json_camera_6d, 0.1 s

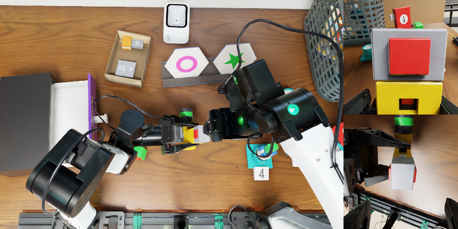R 111 35 683, -39 19 90, 92 -2 40, 66. L 60 56 793, 99 -1 15, 4 98 -21, 52. Camera 900, 2 -33 -94
{"right": {"position": [0.111, 0.035, 0.683], "rotation": [-0.097, -0.982, 0.163, 0.917, -0.025, 0.398], "gripper": 0.066}, "left": {"position": [0.060, 0.056, 0.793], "rotation": [0.145, -0.209, -0.967, 0.040, 0.978, -0.205], "gripper": 0.052}}

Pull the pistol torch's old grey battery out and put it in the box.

{"right": {"position": [0.107, 0.033, 0.692], "rotation": [-0.059, -0.984, 0.167, 0.932, 0.006, 0.362], "gripper": 0.067}, "left": {"position": [0.060, 0.054, 0.789], "rotation": [0.137, -0.197, -0.971, 0.043, 0.980, -0.193], "gripper": 0.011}}
